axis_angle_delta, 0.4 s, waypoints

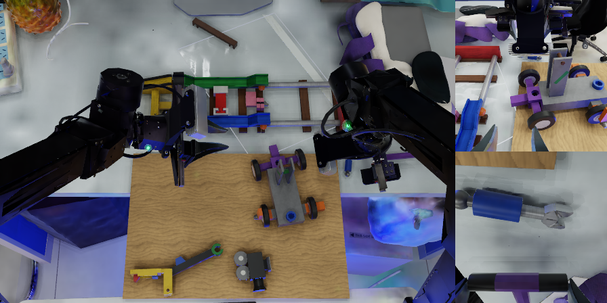R 309 -295 31, 1 -36 -93, 100 4 0, 63. L 316 -11 120, 3 -94 -34, -100 -2 -3, 23. Camera -5 -2 855, 37 -2 -93, -4 -100 1

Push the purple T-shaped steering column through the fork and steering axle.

right position: 1.6 5.5 7.5; rotation: 0.54 -0.61 -0.58 28.3; gripper: 2.3
left position: 0.0 0.0 0.0; rotation: 0.12 -0.50 -0.85 0.1
